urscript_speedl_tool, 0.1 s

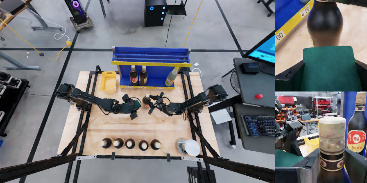R 67 729 279, -82 1 57, 57 0 82, 28. L -7 780 241, 72 60 36, 43 2 -90, 51. Camera 929, 0 91 41, 100 0 0

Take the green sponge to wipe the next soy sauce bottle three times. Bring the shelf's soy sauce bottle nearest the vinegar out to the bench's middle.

speedl(in_tool([0.025, 0.000, 0.002, 0.02, 0.06, 0.07]), a=5) # right
rq_move(255) # right
speedl(in_tool([-0.005, -0.002, 0.001, 0.00, 0.00, 0.00]), a=5) # left
rq_move(224) # left
